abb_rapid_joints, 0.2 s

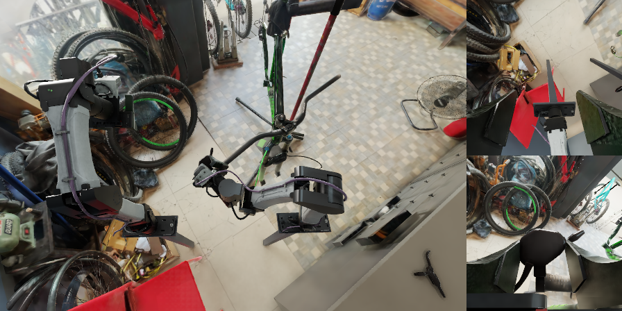R joints 79 97 38 55 41 -25, 200 79 1178, 79 62 -5, 56 -68 47, 62. L joints 11 86 109 -87 6 11, 277 350 1324, 46 -2 -89, -3 -100 1, 87. Camera -138 -6 1908, 45 -3 -89, -3 -100 1
T_ROB_R: MoveAbsJ [78.8,97.2,38.0,55.2,40.9,-25.3], vmax, fine, tool0;
T_ROB_R: g_MoveTo 62.0;
T_ROB_L: MoveAbsJ [10.7,85.9,109.0,-86.7,6.1,10.9], vmax, fine, tool0;
T_ROB_L: g_MoveTo 87.0;

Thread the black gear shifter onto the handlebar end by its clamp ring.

T_ROB_R: MoveAbsJ [76.8,92.9,36.5,52.4,39.2,-15.2], vmax, fine, tool0;
T_ROB_R: g_MoveTo 21.8;
